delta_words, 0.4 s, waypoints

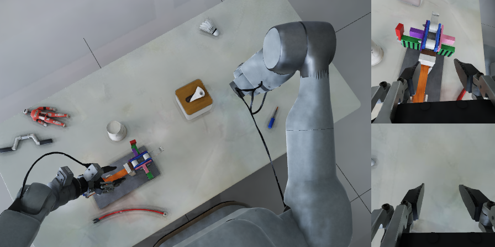R 235 1238 498, 14 92 37, 63 20 -75, 54. L -226 1197 124, 62 73 30, 65 -25 -72, 50. Camera 1365, 0 97 24, 100 0 0

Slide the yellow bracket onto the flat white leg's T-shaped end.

R right 123 down 29 away 88 tipaway 2 ccw 25 tipright 11 open 1 L right 2 down 24 away 17 tipaway 6 cw 13 tipleft 18 open 1
